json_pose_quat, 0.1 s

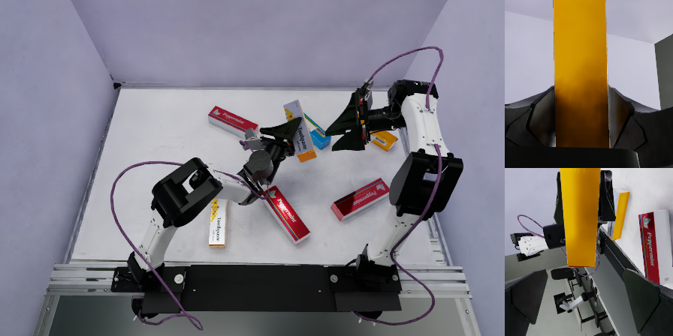R 327 -213 274, 12 92 -36, 2 -37 -93, 87. L 391 -124 242, 89 -41 20, -4 37 93, 44. Camera -160 6 960, 49 1 -87, 0 -100 -1
{"right": {"position": [0.327, -0.213, 0.274], "rotation": [0.563, -0.824, 0.025, -0.058], "gripper": 0.087}, "left": {"position": [0.391, -0.124, 0.242], "rotation": [0.712, 0.470, 0.423, 0.305], "gripper": 0.044}}

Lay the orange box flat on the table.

{"right": {"position": [0.325, -0.197, 0.272], "rotation": [0.555, -0.830, 0.026, -0.055], "gripper": 0.086}, "left": {"gripper": 0.037}}
